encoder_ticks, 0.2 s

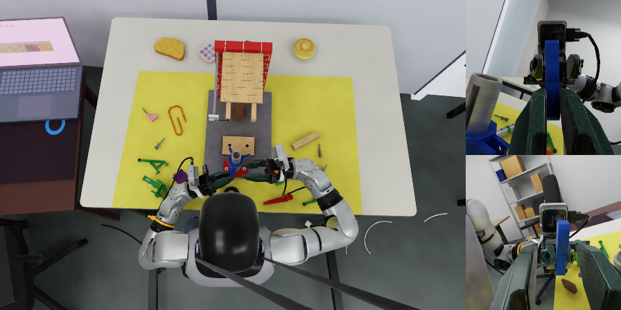R joints -23 -64 13 -21 83 21 56, 202 -42 209, -5 99 13, 94 9 -32, 30. L joints -2 27 -15 -30 -55 10 -45, 195 -2 180, 25 -88 40, -94 -12 32, 10. Camera -5 0 1024, 30 -1 -96, 0 -100 1
1788,1319,2201,1809,2987,2291,2689,30,2029,2359,1883,1705,1426,2166,1531,10

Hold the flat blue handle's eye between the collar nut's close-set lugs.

1788,1319,2201,1809,2987,2291,2689,30,2032,2358,1882,1699,1424,2162,1531,0
